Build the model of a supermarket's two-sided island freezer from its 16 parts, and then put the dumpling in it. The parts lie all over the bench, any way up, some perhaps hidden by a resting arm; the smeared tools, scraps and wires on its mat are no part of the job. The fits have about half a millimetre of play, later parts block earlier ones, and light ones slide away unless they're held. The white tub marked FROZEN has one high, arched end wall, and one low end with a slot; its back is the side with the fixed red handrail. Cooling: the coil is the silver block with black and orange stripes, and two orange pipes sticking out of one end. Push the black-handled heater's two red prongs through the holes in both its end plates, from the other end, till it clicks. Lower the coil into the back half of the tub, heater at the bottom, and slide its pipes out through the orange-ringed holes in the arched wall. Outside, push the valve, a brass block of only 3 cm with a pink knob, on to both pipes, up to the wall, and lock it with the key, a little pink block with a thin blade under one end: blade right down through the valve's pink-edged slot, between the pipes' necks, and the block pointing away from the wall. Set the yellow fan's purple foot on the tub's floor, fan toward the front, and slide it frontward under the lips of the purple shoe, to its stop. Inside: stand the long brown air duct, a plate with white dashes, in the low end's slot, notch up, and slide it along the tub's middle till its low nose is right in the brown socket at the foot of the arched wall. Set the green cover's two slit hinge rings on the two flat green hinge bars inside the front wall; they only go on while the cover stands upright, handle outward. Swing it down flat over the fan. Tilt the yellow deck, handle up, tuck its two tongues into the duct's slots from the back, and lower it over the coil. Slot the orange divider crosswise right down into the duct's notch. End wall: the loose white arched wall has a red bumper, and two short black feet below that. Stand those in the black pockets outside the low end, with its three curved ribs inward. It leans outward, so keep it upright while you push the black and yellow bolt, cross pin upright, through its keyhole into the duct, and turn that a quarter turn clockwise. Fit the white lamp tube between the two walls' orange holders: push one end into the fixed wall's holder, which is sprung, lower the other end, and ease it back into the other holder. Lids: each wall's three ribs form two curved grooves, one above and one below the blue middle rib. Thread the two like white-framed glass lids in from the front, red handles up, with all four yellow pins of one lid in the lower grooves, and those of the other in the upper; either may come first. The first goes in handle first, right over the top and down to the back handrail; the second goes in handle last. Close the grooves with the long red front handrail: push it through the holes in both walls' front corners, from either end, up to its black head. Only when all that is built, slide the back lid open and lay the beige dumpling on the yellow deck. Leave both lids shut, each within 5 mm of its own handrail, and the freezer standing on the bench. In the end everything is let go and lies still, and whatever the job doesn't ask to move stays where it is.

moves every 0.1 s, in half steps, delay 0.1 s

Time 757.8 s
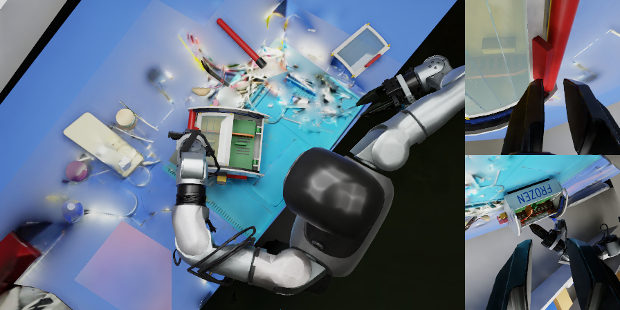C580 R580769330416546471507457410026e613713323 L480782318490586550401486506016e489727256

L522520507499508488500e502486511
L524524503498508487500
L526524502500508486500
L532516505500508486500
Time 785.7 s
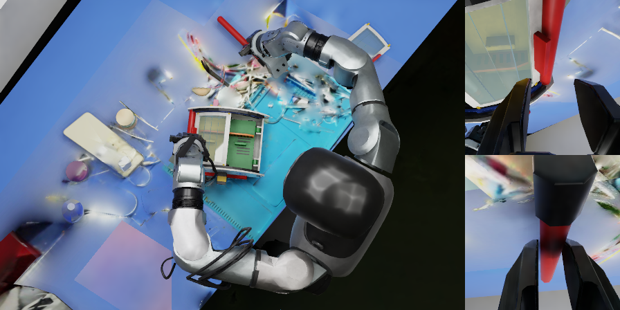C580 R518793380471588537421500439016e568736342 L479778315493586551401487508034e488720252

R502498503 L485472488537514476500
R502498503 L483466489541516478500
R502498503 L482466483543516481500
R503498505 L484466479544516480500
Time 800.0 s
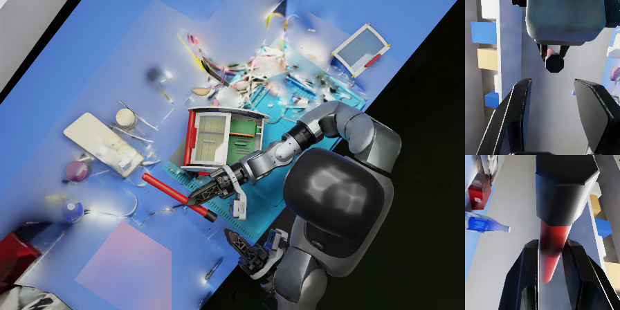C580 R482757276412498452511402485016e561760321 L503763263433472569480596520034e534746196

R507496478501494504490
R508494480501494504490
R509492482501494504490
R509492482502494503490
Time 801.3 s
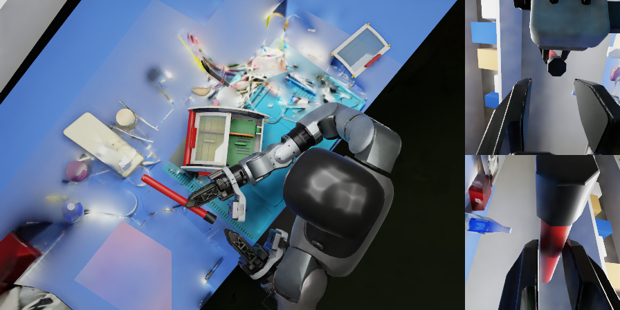C580 R482758276412497452511402485016e561761321 L503763263433472569480596520034e534746196

R511492483502494503490
R507492486501496502490 L503500501
R505496489 L504500499503500501500
R504496492 L507502500
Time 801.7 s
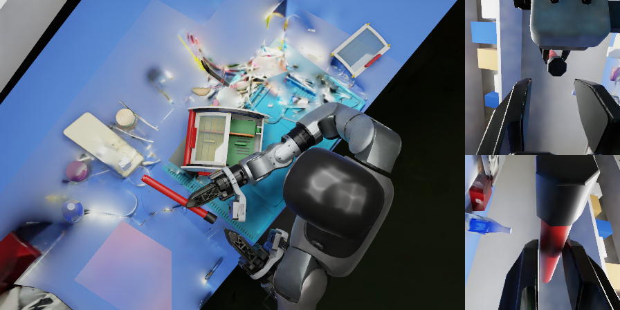C580 R482758276412498452511402485016e561761321 L503763263433472569480596520034e534746196

R504496492499498503490 L509502499502500503500
R503494491 L507502500
R505492489
R506492487
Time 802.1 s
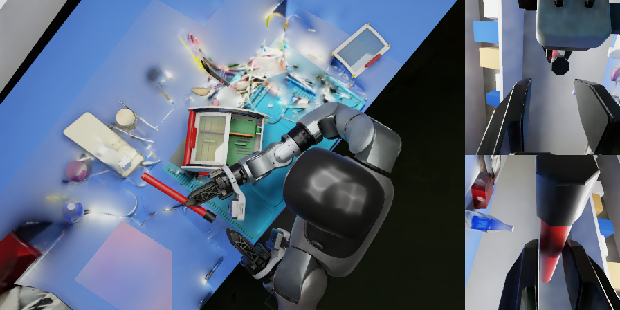C580 R481759277412498453510402484016e561761321 L504764263433471568479596521034e536746196

R507490486
R507492486
R507492486
R507490486
R507492486
R507492486
R507492486
R507490486
R507492486
R507492486
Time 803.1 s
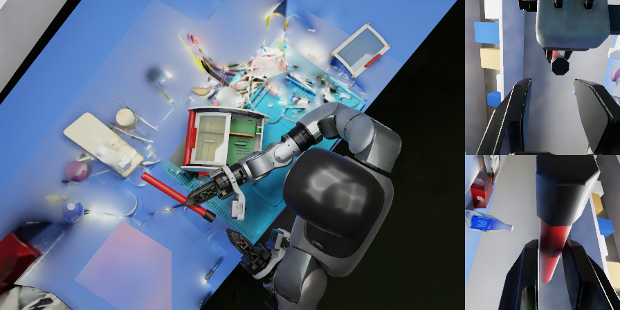C580 R481759277412498453511402485016e561761321 L504764263433470568479595521034e536746196

R506494487
R506494487
R506494487
R506494487
R506494487
R505494489
R503496493
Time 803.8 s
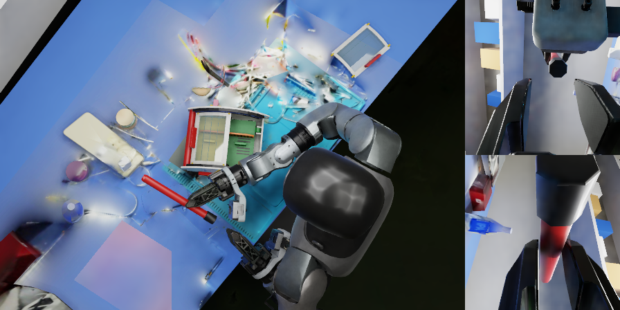C580 R482758276412497452511402485016e561761321 L504764263433470568479595521034e536746196

R501498497
hold
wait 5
L489498505499502498500
L476498511495504496500
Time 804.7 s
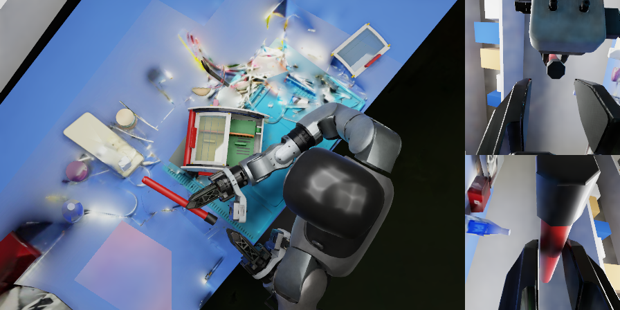C580 R482758275413497452512402485016e561761321 L504764263434470568479595521034e535746196

L468498514494504494500
L467498515496504493500
L478498510498502494500
L482496512
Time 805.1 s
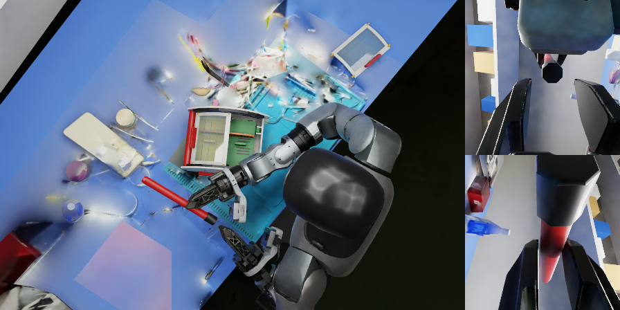C580 R482758275413497451512402485016e561761321 L500764265434474571481596518034e532746196

L483496514
L481494515499502498500
L488496508
L491496508
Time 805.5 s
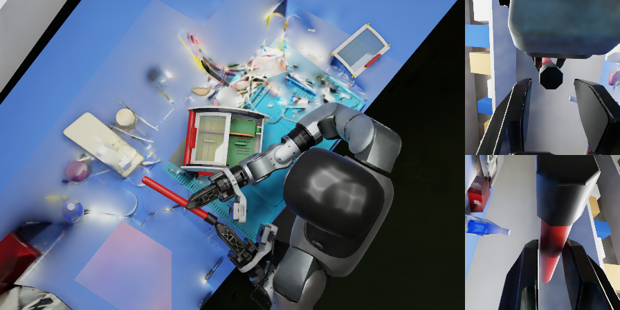C580 R482758275413497452512402485016e561761321 L497763267434475571483597518034e530747197

L489496509
L487494513
L487492513
L489494509
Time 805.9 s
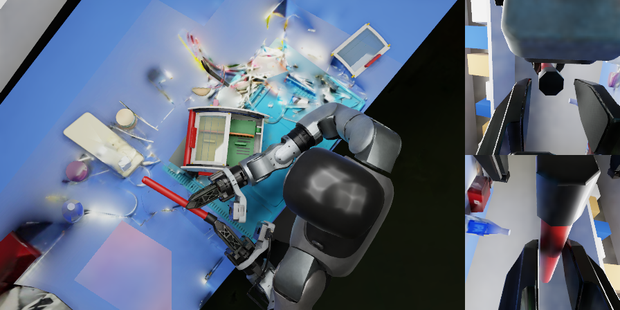C580 R482758275413497452512402485016e561761321 L496763269435476572483597517034e529747197

L493494504
L494496502
L496496501
L496496501
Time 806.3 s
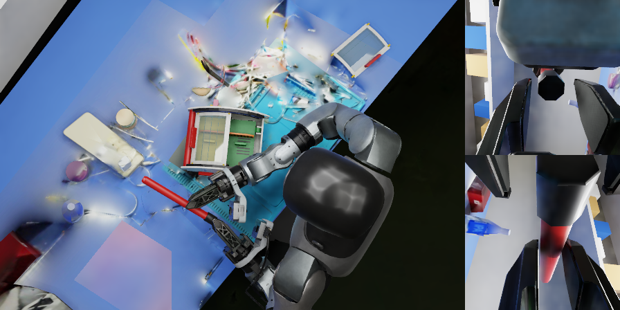C580 R482758275413497452512402485016e561761321 L495762270435476572483597518034e528747197

L496496501
L496496501
L496496501
L497496499
L497496499
L498498501
L498500501500500500465
L498500501500500500465
L498500501500500500480
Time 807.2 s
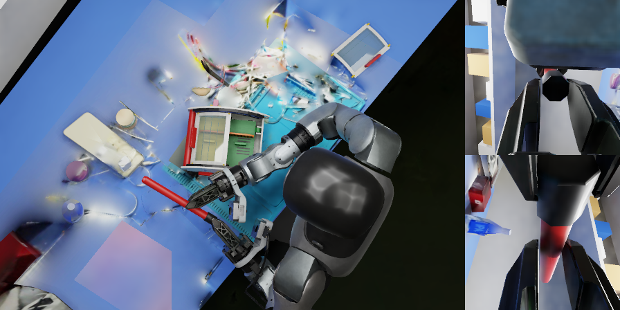C580 R482758275413497452511402485016e561761321 L495762270435475572483597518020e528748197

L497500499500500500481
L497500499500500500481
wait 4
R502498499500500500524
R502498499500500500524
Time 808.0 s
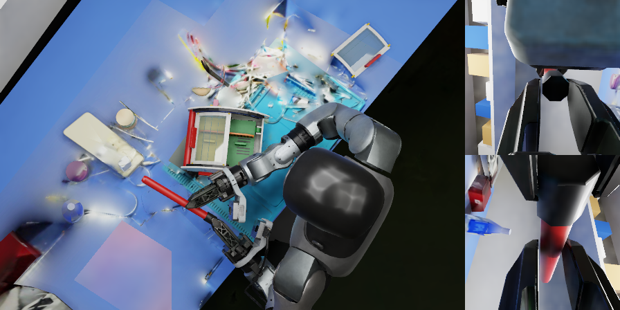C580 R482758275413497452512402485018e561761321 L495762270435475572483597518020e528747197

R502500499500500500518
R499506503
R499506503
R499506503
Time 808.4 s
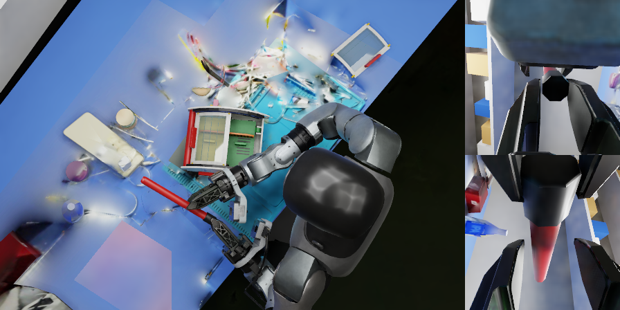C580 R482757275413495451513402486038e561761321 L494762270435476572484597518020e528747197

R499508503
R503508505
R508508509
R509508511
R511508509
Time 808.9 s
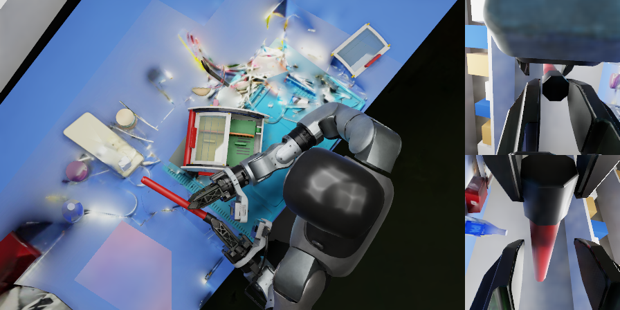C580 R483757275413495451513402486038e561761321 L494762270435475572483597518020e528747197

R508510509
R508508509
R506508508
R507508507
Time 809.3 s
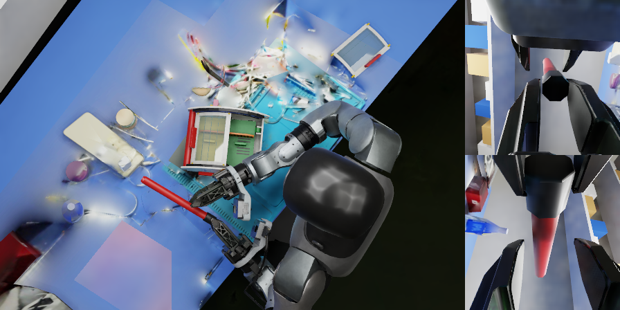C580 R484757276413495451513402486038e563761322 L494762270435475572483597518020e528747197

R508510509
R508510509
R508508509
R508508509
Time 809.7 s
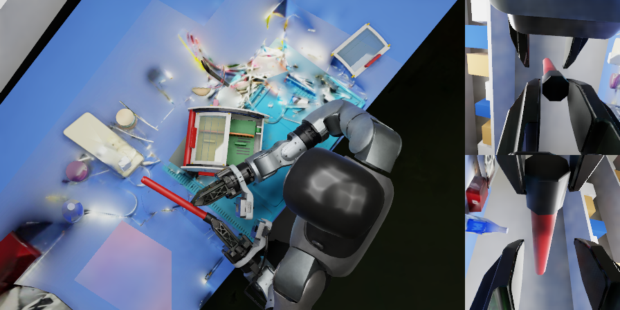C580 R486757277413495451513402486038e564761322 L494762270435475572483597518020e528747197

R508508509
R508508509
R508508509
R506508508
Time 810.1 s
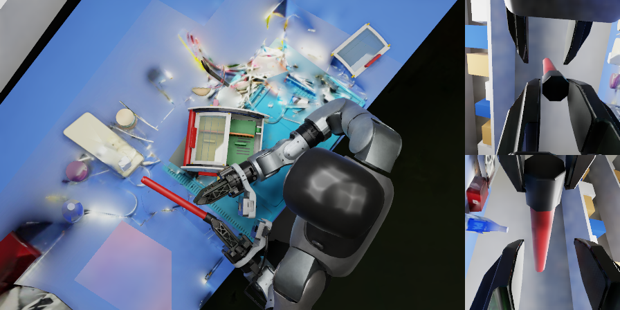C580 R487757277413495451513402486038e565761323 L494762270435475572483597518020e528747197

R504508507
R502508506
R502508506
R499508506
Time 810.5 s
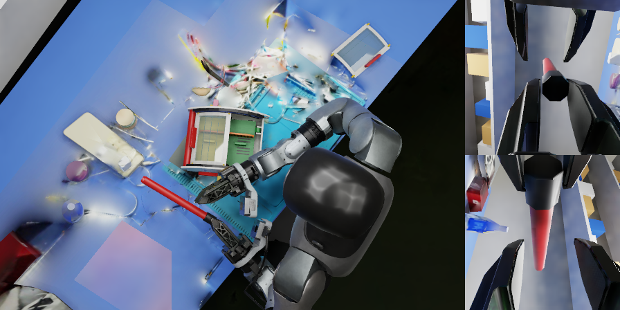C580 R488757278413495451514402487038e566760323 L494762270435475572483597518020e528747197

R499508506
R499508506
R500508507
R500510507
R499508506
R501508504
R499510506
R499510506
R499510506
R498502516497504495500
R495494525491504494500
R496486529486504493500
R494484528482502491500
R495484525483502492500
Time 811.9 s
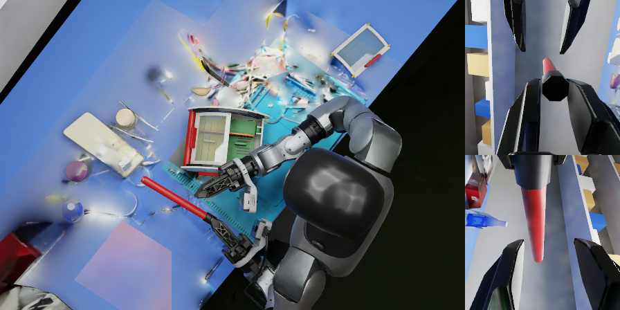C580 R487755281412494452512401491038e567760325 L494762270435475572483597518020e528747197

R502492528481502489500
R507496532479504487500
R511498534476504485500
R507500522483502489500
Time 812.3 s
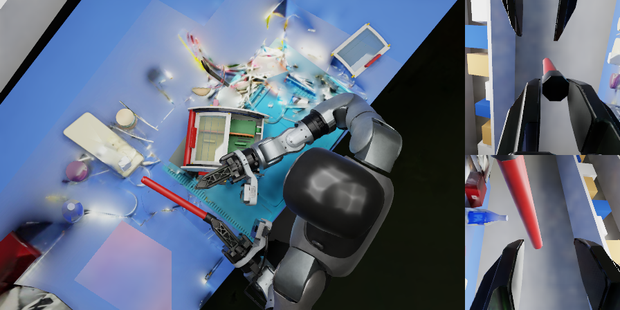C580 R488753285411493454507400502038e569759326 L494762270435475572483597518020e528747197

R510502522482502488500
R514504524477502484500
R517504529475500481500
R518504527475498481506
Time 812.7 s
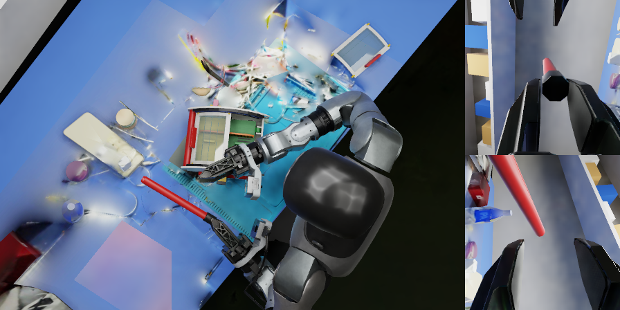C580 R490753289410494456500401514038e573758327 L494762270435475572483597518020e528747197

R521504527477498479506
R521504524477498479500
R521506524477498479500
R521508524476496478500
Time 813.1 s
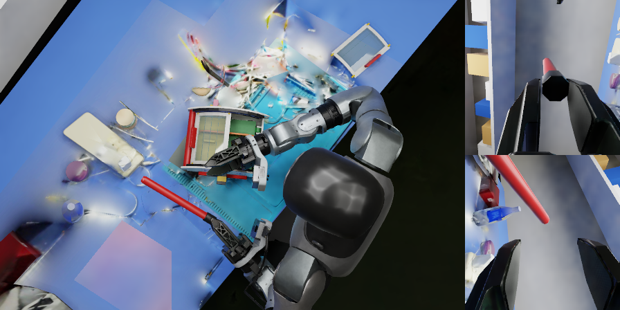C580 R494754293410497456490404527044e578756329 L494762270435475572483597518020e528747197

R521508524477496477500
R523508523478494478505
R524508522478494478505
R524508522478492478500
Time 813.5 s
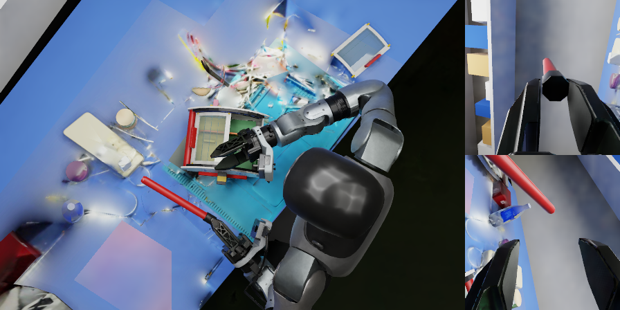C580 R497755297411502454479409537046e582753331 L494762270435475572483597518020e528747197

R523508523480492477500
R522508522480492477500
R520510523481494479500
R517508518483496482500
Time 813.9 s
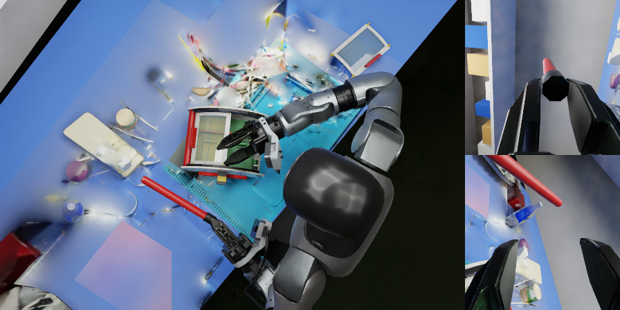C580 R502755300414507450467417545048e586749334 L494762270435475572483597518020e528747197

R517508518487496484505
R515508519489496483505
R515508519490496485500
R514508517490496485500
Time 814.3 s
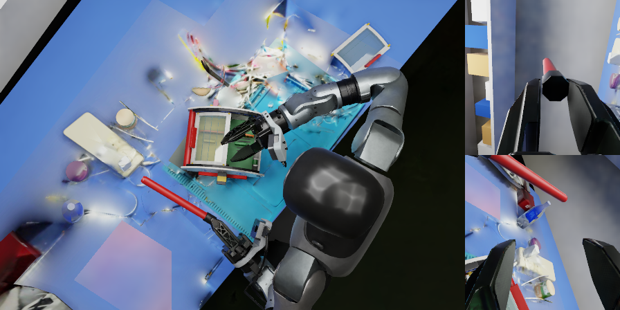C580 R505756303417511446458424550052e588745336 L494762270435475572483597518020e528747197

R513508516491498487500
R510506515491498487500
R509506513493498490500
R509506513493498490500
